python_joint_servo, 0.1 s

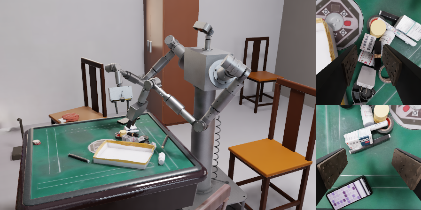R joints 136 -91 -87 -84 44 112 -55, 468 -164 134, 0 34 -94, 100 0 0, 67. L joints 47 120 -70 -90 -9 97 -8, 469 30 117, 29 -31 -91, -72 -69 1, 36. Camera 902 1674 862, -33 -88 -34, -94 35 0
right.servo_j([2.376, -1.588, -1.516, -1.462, 0.776, 1.961, -0.961])
right.gripper.move(0.067)
left.servo_j([0.818, 2.093, -1.217, -1.564, -0.157, 1.686, -0.132])
left.gripper.move(0.036)

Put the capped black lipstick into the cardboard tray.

right.servo_j([2.375, -1.581, -1.512, -1.463, 0.777, 1.962, -0.964])
right.gripper.move(0.065)
left.servo_j([0.789, 2.081, -1.156, -1.530, -0.191, 1.657, -0.189])
left.gripper.move(0.035)
